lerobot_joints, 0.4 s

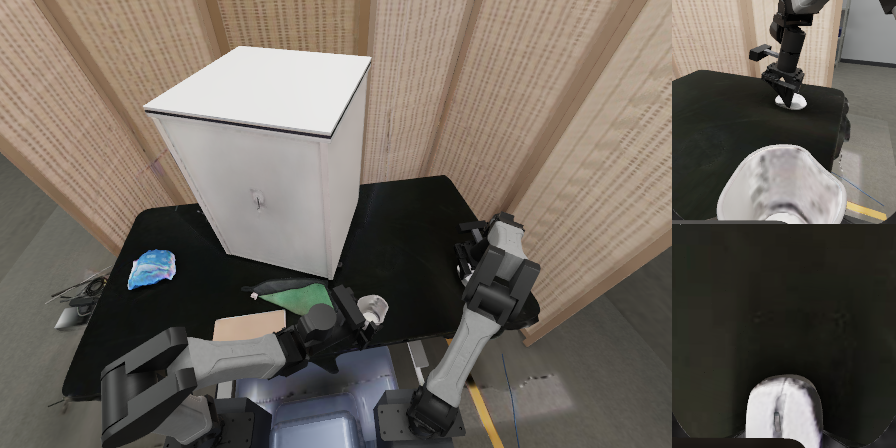R joints -35 134 110 -56 -10 -42, 378 -514 19, 24 4 -97, 13 -99 -1, 59. L joints -62 91 39 39 0 0, 211 -148 129, 46 -86 -23, -88 -47 -1, 66. Camera -66 -52 817, 66 -2 -75, -5 -100 -1
{"right_j1.pos": -35.0, "right_j2.pos": 133.8, "right_j3.pos": 110.1, "right_j4.pos": -56.3, "right_j5.pos": -9.8, "right_j6.pos": -41.5, "right_grip.pos": 80, "left_j1.pos": -62.2, "left_j2.pos": 91.3, "left_j3.pos": 39.0, "left_j4.pos": 38.8, "left_j5.pos": -0.3, "left_j6.pos": 0.4, "left_grip.pos": 89}

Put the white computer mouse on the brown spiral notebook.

{"right_j1.pos": -34.9, "right_j2.pos": 132.4, "right_j3.pos": 114.3, "right_j4.pos": -60.5, "right_j5.pos": -10.5, "right_j6.pos": -42.1, "right_grip.pos": 76, "left_j1.pos": -62.2, "left_j2.pos": 91.3, "left_j3.pos": 39.0, "left_j4.pos": 38.8, "left_j5.pos": -0.3, "left_j6.pos": 0.4, "left_grip.pos": 86}
